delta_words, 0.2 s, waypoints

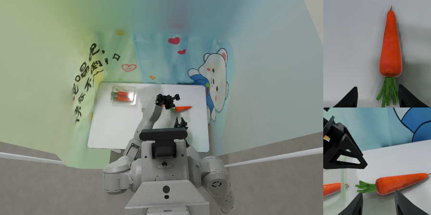R 137 1219 370, -2 17 98, 98 18 -1, 37. L 94 1240 500, 55 82 15, 25 1 -97, 45. Camera 1343, 0 94 35, 100 0 0

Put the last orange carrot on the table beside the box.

R away 1 tipaway 0 open 1 L left 50 ccw 2 tipright 2 open 5
